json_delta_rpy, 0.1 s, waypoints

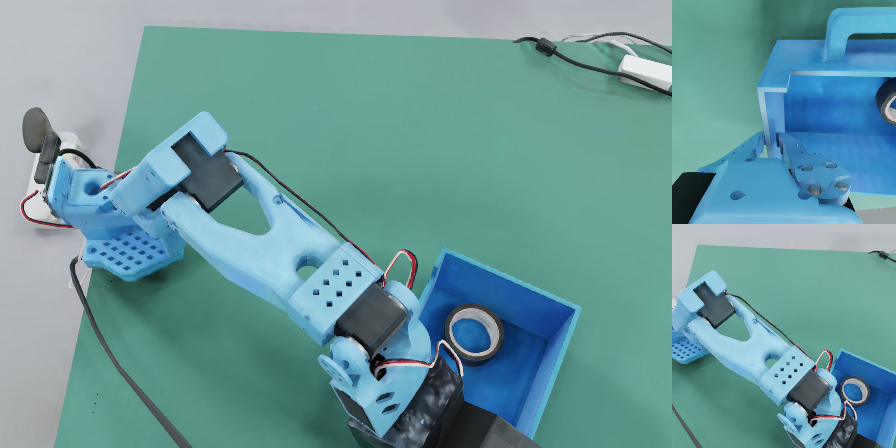R 234 -203 70, 28 -25 -93, 49 87 -9, 6. Camera 167 -305 583, 0 48 -88, 100 1 0

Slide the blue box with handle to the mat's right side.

{"arm": {"position": {"x": -0.5, "y": -2.7, "z": -2.9}, "rotation": {"roll": 0.3, "pitch": 0.3, "yaw": 0.3}, "grip": 0.00}}
